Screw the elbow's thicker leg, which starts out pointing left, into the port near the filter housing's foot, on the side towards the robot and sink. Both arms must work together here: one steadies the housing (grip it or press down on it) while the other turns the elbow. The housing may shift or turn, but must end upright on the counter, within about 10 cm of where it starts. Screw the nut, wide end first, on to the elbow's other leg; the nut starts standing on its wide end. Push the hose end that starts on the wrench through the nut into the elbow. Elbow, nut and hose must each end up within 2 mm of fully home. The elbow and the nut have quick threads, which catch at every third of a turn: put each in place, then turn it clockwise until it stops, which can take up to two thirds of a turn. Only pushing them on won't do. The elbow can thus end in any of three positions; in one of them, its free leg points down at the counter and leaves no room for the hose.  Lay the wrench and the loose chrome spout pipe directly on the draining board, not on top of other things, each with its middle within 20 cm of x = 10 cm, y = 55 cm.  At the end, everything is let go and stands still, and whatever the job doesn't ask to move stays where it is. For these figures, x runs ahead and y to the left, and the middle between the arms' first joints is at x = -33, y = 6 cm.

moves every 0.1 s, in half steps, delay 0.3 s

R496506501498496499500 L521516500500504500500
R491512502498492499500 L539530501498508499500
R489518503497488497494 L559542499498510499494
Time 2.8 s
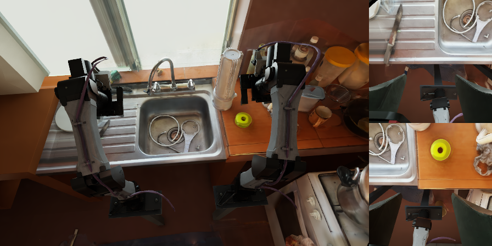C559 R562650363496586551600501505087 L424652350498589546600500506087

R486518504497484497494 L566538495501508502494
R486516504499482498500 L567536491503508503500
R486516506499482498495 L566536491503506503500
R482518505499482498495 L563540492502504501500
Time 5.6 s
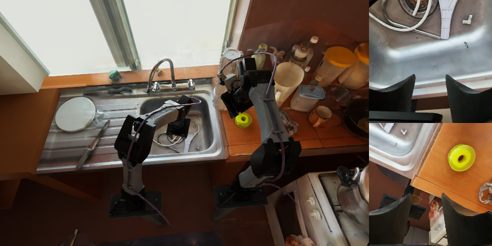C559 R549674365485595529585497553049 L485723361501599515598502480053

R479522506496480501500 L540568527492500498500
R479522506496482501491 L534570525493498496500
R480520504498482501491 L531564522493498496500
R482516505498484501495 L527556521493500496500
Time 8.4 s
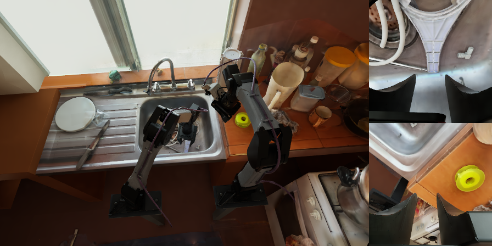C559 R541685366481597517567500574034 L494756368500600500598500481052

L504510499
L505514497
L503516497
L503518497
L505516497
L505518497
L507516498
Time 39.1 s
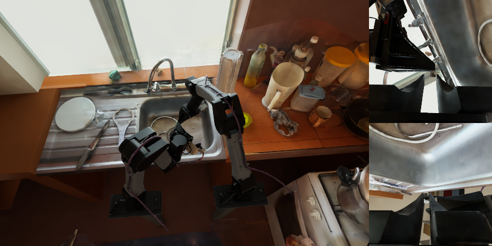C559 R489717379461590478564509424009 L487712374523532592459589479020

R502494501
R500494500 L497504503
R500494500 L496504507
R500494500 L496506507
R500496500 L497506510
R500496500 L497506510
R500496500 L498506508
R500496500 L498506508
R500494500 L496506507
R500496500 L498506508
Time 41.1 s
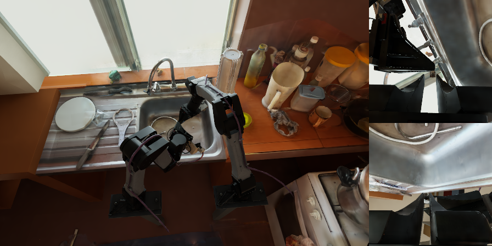C559 R489718379462590479564509424009 L487712375523532592458588480020

R498496499
R498496499
R500496500
R500496500
R500496500
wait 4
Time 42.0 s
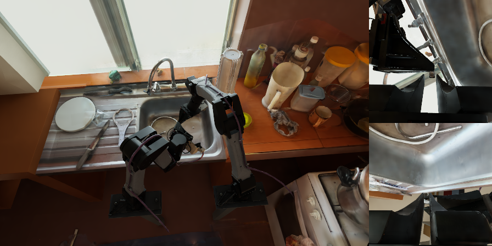C559 R489717379462590479564509424009 L487712375523532592458589480020

hold
L500502500
L499504502
L501504502
L503504503
L503498503
L503498503
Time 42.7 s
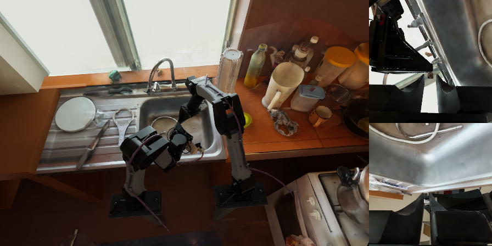C559 R489717379462590479564510424009 L487713375523533592458588479020

L501496502
L501496502
L501496502501500498480
L501496502501500498480
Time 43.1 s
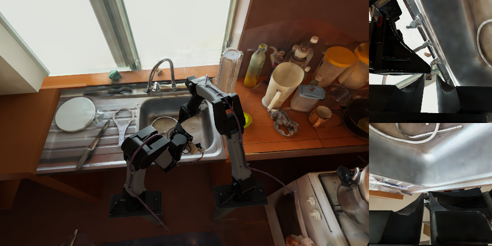C559 R489717379462590479564510424009 L487713375523533591457588479020

L500498500501500498492
L500498500500500500492
L500500500500500500492
hold
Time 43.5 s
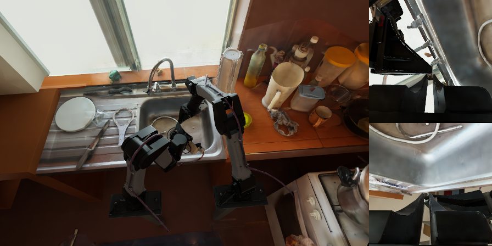C559 R489717379462590479564510424009 L487713375523532592458588480009

hold
R500500500500500500534
R500502500500500500534
R500502500500500500525
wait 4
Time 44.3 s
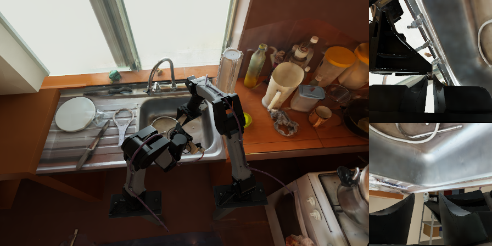C559 R489717379462590479564510424042 L487713375523532592458588480009

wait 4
R505488504
R513476506
R505454506511500491500
R493432510524498482500
R492416514537498474500
R488412513545498470500
R504424514546500466500
R525440520545504461500
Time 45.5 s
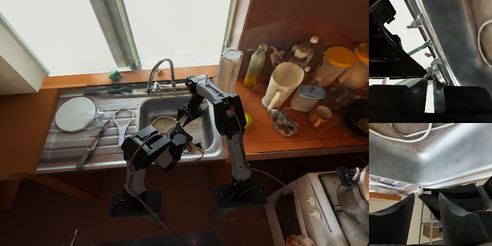C559 R490712376467592479566506425042 L487713375523532592458588480009

R551452526544506459507 L511498499496498493492
R565458528544506457507 L519496499491496487492
R570460523542504456507 L531486501485492473492
R574466518541504454500 L546468501485490460492
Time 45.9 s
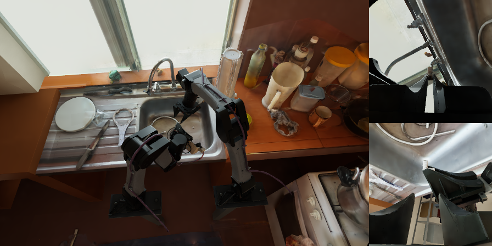C559 R489700375480598498570512430043 L487713376523533592458588479009

R576470517539502453506 L553452504488486448492
R578470517539502453500 L553450506487482446492
R576464519541502454506 L549458502483482447492
R573456522544500453500 L549458502483480445492
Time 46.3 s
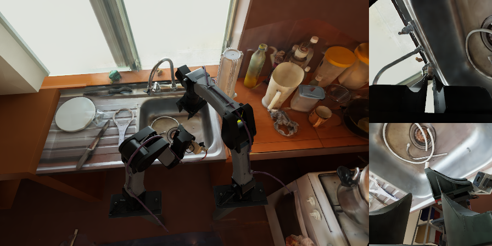C559 R498693377498598518572514432052 L491716375523542588465587467009

R570442523544500453507 L553456504484480443492
R571430528544500453505 L556458502483482445492
R566420530541502454508 L554458500483484447492
R562414529539502455506 L552458499484486449492
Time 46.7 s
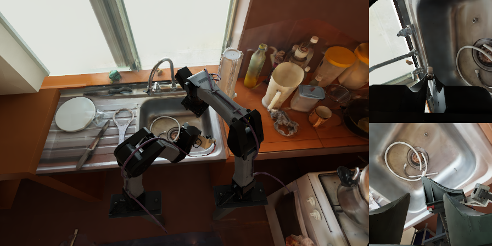C559 R507687377516592535575512435059 L498713376524548584486588454009

R548422529532502464500 L546460499489490455492
R540406533537502467507 L544460499490490457492
R541394531539502468506 L547462497487490460492
R537398528536500469500 L545460497488492463492
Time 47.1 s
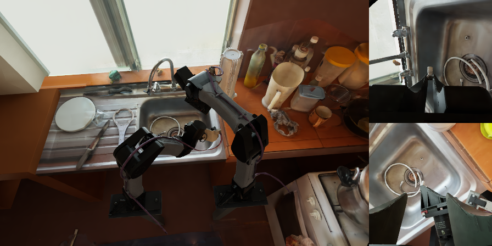C559 R515678379532581549578508438068 L504712377527552581509583444009

R539394529536502469506 L549458498489492461492
R542390527537502467506 L547464496487492460492
R539398524535502469500 L545464497488492463492
R541394525535502469506 L547466497486492462492
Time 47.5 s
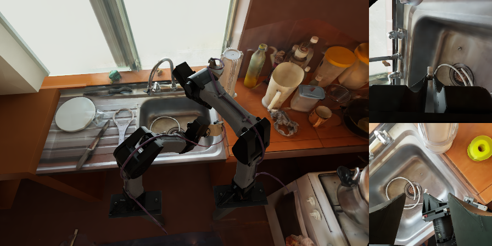C559 R519666382540569560580506440075 L509710377530554579524575439009

R544388528537504467506 L545470497484490462492
R541396523533504468500 L542474498486492464492
R552412537531504468500 L542478500483492466492
R561426554531504468500 L542486500481492465492
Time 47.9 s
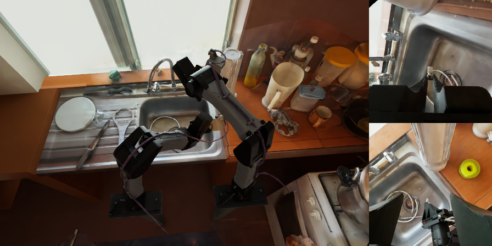C559 R524655385547555569581504442083 L514707378534555576539566435009

R566452543519506466500 L539490503483492468492
R573482535505508462500 L540498506479490466492
R559496539502506465500 L539506510475488465492
R545502524496506472500 L540508519472488460492
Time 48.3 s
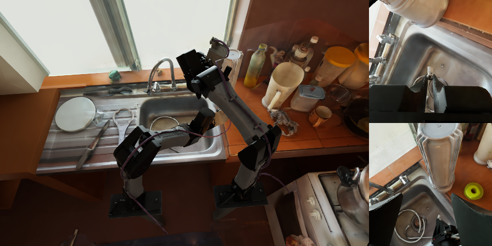C559 R527641393548536580582512445085 L520703378540554574552553433009

R534504506492506477500 L536508526473486458492
R521498500496506486500 L535510529472486456492
R517498499498506491500 L534512527473488458492
R517496499502508494500 L527508521478490468492
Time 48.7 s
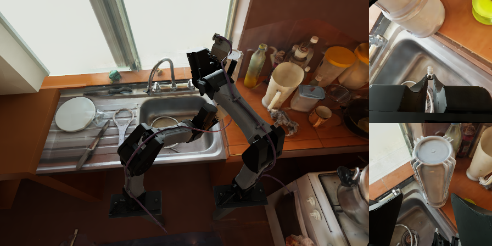C559 R534640399552527581583504445085 L526703380546554571564535431009

R517496499502508494500 L524506518482492471492
R515496500501508496500 L522504517485494474492
R509496498501506498500 L519504518486494477492
R504496501 L516506517487494479492
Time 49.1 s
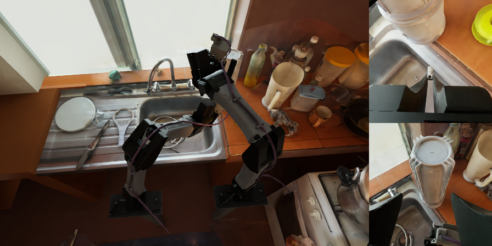C559 R535641399553526580583500445085 L530705384551553567573515433009

L514502515490496484492
R499496504 L514502517490496484492
R497498503 L513502519490496484492
R497496503 L510504516492496485492
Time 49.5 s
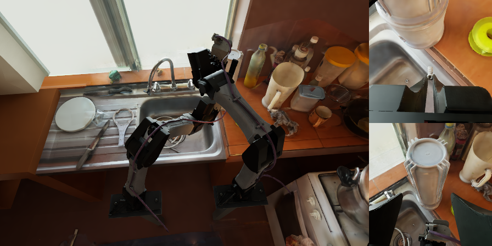C559 R536640398556525579582498443085 L532706386555552565576502435009

R496496505 L507504511495498490492
R496498505 L504502507497498495492
R497502503 L504502507
R497506503 L502502507
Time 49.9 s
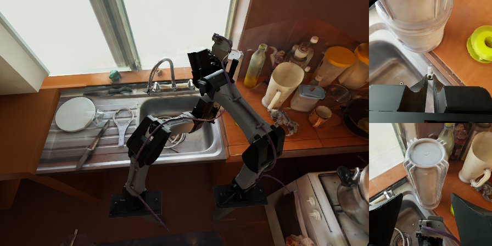C559 R536640398556525579582499442085 L534707388557551564577494437009

R497506503 L502502507
R498506501 L500502506
L500500506
L499498504
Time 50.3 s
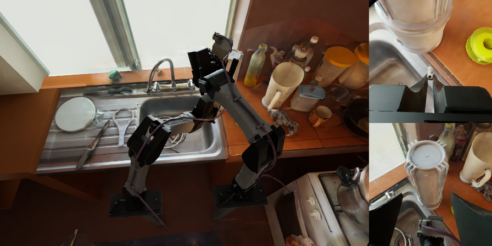C559 R536639398556525579582500442085 L534707388557551564577493437009

hold
hold
hold
R503504505
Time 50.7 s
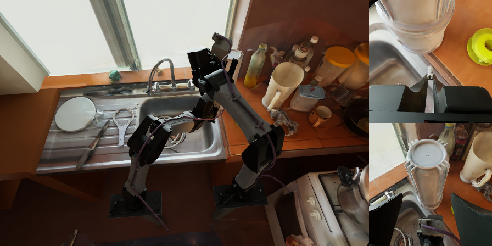C559 R536640399556525579582499442085 L534707389557551564577492437009

R506508508
R510514516
R513524519
R513532521495498496500
R511538520491496495500
R509534519489496495500
R509532519489496495500
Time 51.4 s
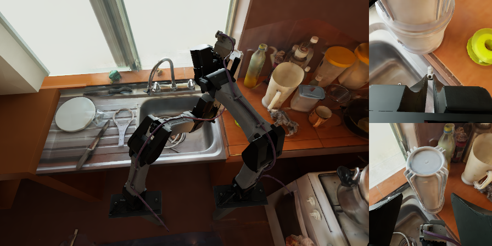C559 R538639401557523579580504440085 L534707389557551564577492437009

R508528521491494495500
R508522523493494496500
R508520521493494496500
R508522521491494495500
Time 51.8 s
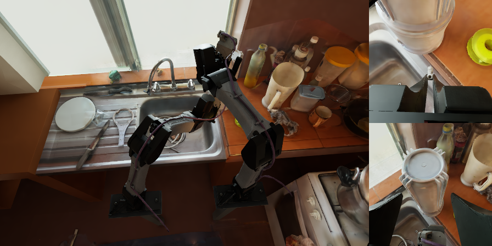C559 R541640404558524578580503440085 L534707389557551564577492437009

R508522523493494496500
R509516526495494496500
R509514526494494498500
R509514526492494498500
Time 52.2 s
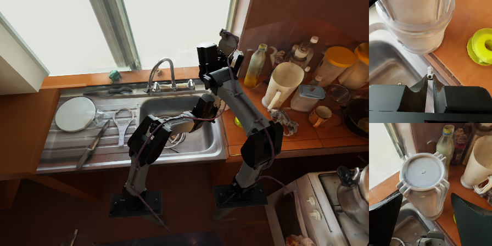C559 R543641407558524578580502440085 L534707389557551564577492437009

R504508522496494499500
R502500520498494499500
R502496520500494500500
R504496522
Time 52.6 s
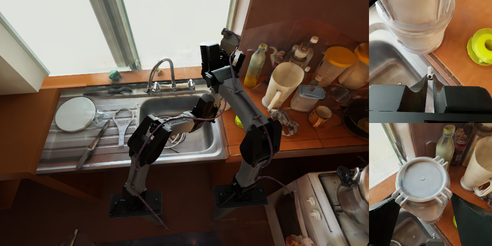C559 R546644410559525577580500440085 L534707389557551564577492437009

R505498518
R504498516
R504496516
R502496513
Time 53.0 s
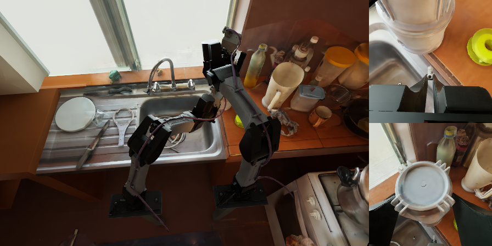C559 R547644412558525578580500440085 L534707389557551564577492437009

R501496511
R498496508
R498496508
R498496508
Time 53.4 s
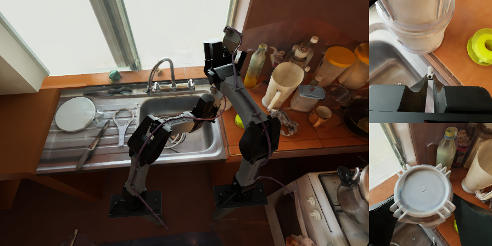C559 R548644413558525578580500440085 L534707389557551564577492437009

R498496508
R498498506
R497500503
hold
hold
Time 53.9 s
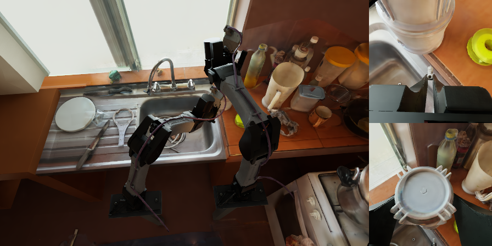C559 R548643414557525578581500441085 L534707389557551564577492437009

hold
hold
R500500500500500500460
R500500500500500500460
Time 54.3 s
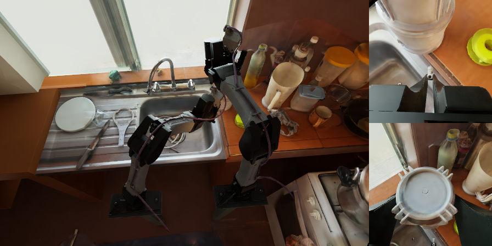C559 R547643414556525579581500442085 L534707389557551564577492437009

R500500500500500500460
R500500500500500500460
R500500500500500500460
R498484501502500499490
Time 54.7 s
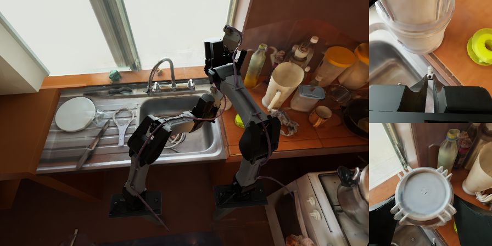C559 R547643414556525579581500442082 L534707389557551564577492437009

R496468501506500495490
R496452501508500494490
R499436496510500495490
R502422492512502493490
